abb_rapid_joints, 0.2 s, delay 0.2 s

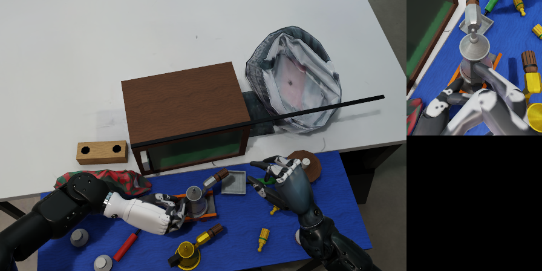R joints -21 -33 36 -8 -33 -5 -38, 431 -98 213, 17 98 7, 29 -12 95, 36, tips -75 84 152, -81 139 161, -83 101 130, -110 121 131, -97 103 84. L joints -66 44 -86 18 105 10 72, 405 61 111, 34 -55 -76, -88 -48 -4, 27, tips 65 96 155, 69 146 160, 74 111 130, 101 133 132, 88 112 84. Camera 140 38 957, 46 -5 -89, -11 -99 0
T_ROB_R: MoveAbsJ [-20.7,-32.6,35.6,-7.9,-33.0,-5.3,-38.4], vmax, fine, tool0;
T_ROB_R: g_MoveTo 35.9;
T_ROB_R: Set_thumb [-74.7,84.4,152.2];
T_ROB_R: Set_index [-80.9,139.5,161.4];
T_ROB_R: Set_middle [-82.8,101.3,129.6];
T_ROB_R: Set_ring [-110.3,120.9,130.8];
T_ROB_R: Set_little [-96.5,103.3,84.4];
T_ROB_L: MoveAbsJ [-66.2,43.7,-86.0,18.1,105.5,9.6,72.0], vmax, fine, tool0;
T_ROB_L: g_MoveTo 27.0;
T_ROB_L: Set_thumb [65.3,96.2,154.6];
T_ROB_L: Set_index [69.2,145.6,159.6];
T_ROB_L: Set_middle [73.7,110.7,129.9];
T_ROB_L: Set_ring [101.3,133.0,132.4];
T_ROB_L: Set_little [88.5,111.9,83.8];

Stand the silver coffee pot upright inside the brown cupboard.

T_ROB_R: MoveAbsJ [-20.5,-32.2,35.8,-7.8,-33.2,-5.3,-38.7], vmax, fine, tool0;
T_ROB_R: g_MoveTo 33.3;
T_ROB_R: Set_thumb [-74.7,84.2,152.3];
T_ROB_R: Set_index [-80.9,139.6,161.4];
T_ROB_L: MoveAbsJ [-65.8,42.8,-86.8,19.2,105.4,10.6,72.0], vmax, fine, tool0;
T_ROB_L: g_MoveTo 0.0;
T_ROB_L: Set_thumb [64.8,101.8,153.0];
T_ROB_L: Set_index [68.1,138.5,157.5];
